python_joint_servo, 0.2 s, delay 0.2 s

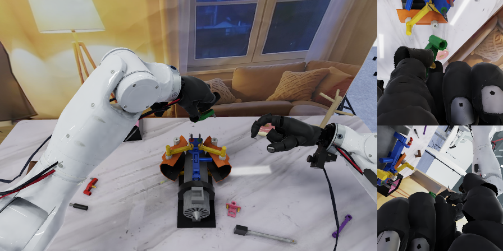R joints -64 -41 63 -73 41 -38 57, 445 -189 294, -47 86 -18, -88 -45 16, 42, tips -62 -105 192, -51 -158 205, -50 -116 104, -25 -109 113, -14 -106 108. L joints 43 -77 -54 -90 51 -17 -58, 532 -44 314, -5 -33 -94, 90 -43 11, 4, tips -12 130 202, -4 130 197, -23 116 122, -2 109 119, 11 106 111. Camera 88 -19 703, 71 2 -70, 1 -100 -2
right.servo_j([-1.125, -0.719, 1.092, -1.266, 0.717, -0.661, 0.987])
right.gripper.move(0.042)
right.move_thumb(-0.062, -0.105, 0.192)
right.move_index(-0.051, -0.158, 0.205)
right.move_middle(-0.050, -0.116, 0.104)
right.move_ring(-0.025, -0.109, 0.113)
right.move_little(-0.014, -0.106, 0.108)
left.servo_j([0.742, -1.352, -0.941, -1.570, 0.883, -0.294, -1.020])
left.gripper.move(0.004)
left.move_thumb(-0.012, 0.130, 0.202)
left.move_index(-0.004, 0.130, 0.197)
left.move_middle(-0.023, 0.116, 0.122)
left.move_ring(-0.002, 0.109, 0.119)
left.move_little(0.011, 0.106, 0.111)

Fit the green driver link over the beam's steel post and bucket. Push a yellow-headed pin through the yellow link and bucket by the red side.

right.servo_j([-1.221, -0.615, 1.158, -1.326, 0.507, -0.785, 0.813])
right.gripper.move(0.045)
right.move_index(-0.051, -0.157, 0.205)
left.servo_j([0.626, -1.454, -0.756, -1.398, 1.098, -0.302, -1.043])
left.gripper.move(0.000)
left.move_thumb(-0.012, 0.129, 0.202)
